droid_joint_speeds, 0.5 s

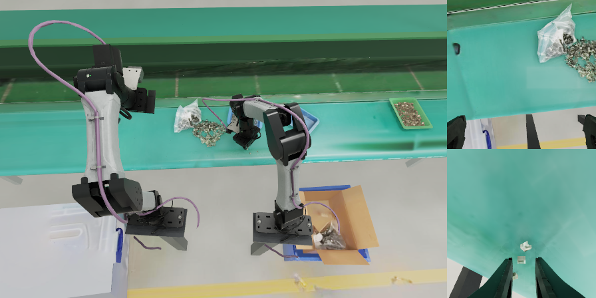R joints 25 118 79 -57 4 -28, 317 -96 22, -7 -11 -99, 80 -61 1, 17. L joints 13 75 91 -78 5 11, 279 275 307, 48 1 -88, 0 -100 -2, 90. Camera -188 -9 894, 48 1 -87, 5 -100 2

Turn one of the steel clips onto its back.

[0.00, 0.01, 0.01, -0.01, 0.00, 0.00, 0.81, 0.00, 0.00, 0.00, 0.00, 0.00, 0.00, 0.00]
